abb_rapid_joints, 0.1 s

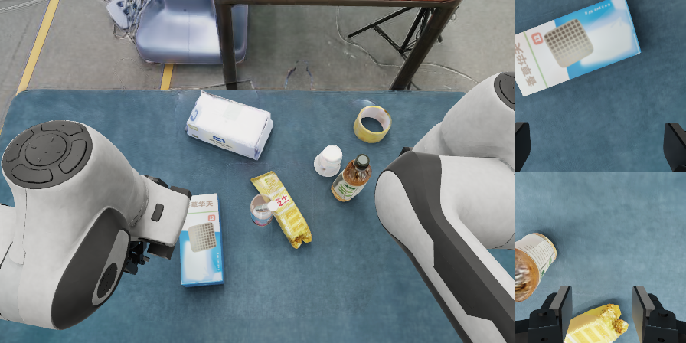R joints -2 -23 -3 -144 0 122 44, 412 -280 279, 0 2 -100, -100 6 0, 40. L joints -8 -33 -6 -149 -1 118 48, 362 161 301, 2 2 -100, -96 28 -2, 85. Camera 224 -14 883, 39 -1 -92, -4 -100 0
T_ROB_R: MoveAbsJ [-1.8,-22.6,-2.5,-144.4,0.2,121.8,43.9], vmax, fine, tool0;
T_ROB_R: g_MoveTo 39.8;
T_ROB_L: MoveAbsJ [-8.4,-32.7,-5.6,-149.3,-1.5,117.8,48.4], vmax, fine, tool0;
T_ROB_L: g_MoveTo 85.0;

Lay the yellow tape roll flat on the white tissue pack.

T_ROB_R: MoveAbsJ [-1.8,-13.6,-4.4,-138.3,2.8,124.3,41.3], vmax, fine, tool0;
T_ROB_R: g_MoveTo 40.1;
T_ROB_L: MoveAbsJ [-11.5,-26.3,-6.9,-145.6,-3.1,119.8,51.1], vmax, fine, tool0;
